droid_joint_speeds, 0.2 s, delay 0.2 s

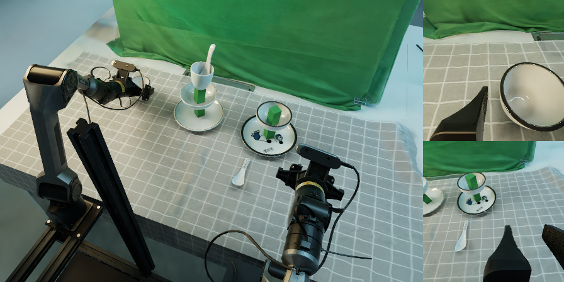R joints 0 38 -28 -1 26 2, 231 -284 218, 81 4 -58, 1 -100 -6, 45. L joints 11 111 -53 35 -21 -25, 483 357 59, 81 -2 -58, -2 -100 0, 98. Camera -255 -230 875, 58 23 -78, 38 -92 0

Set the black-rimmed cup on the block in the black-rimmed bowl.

[0.00, 0.00, 0.00, 0.00, 0.00, 0.00, 0.54, 0.00, 0.01, 0.00, -0.02, 0.00, 0.01, 0.00]
